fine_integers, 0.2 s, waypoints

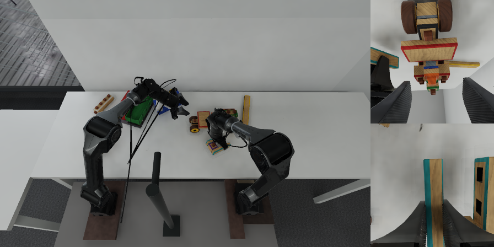R 269 -185 69, 14 -10 -99, -88 -46 -7, 15. L 383 -44 159, 5 -72 -69, 100 5 2, 51. Camera -175 -37 889, 54 0 -84, 0 -100 0
26915,-18485,6879,26552,-16220,2673,1513,38340,-4395,15944,16961,17633,-7048,5082

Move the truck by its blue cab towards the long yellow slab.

26675,-19432,5174,26221,-15342,3124,0,38355,-4384,15944,17008,17641,-7117,5132
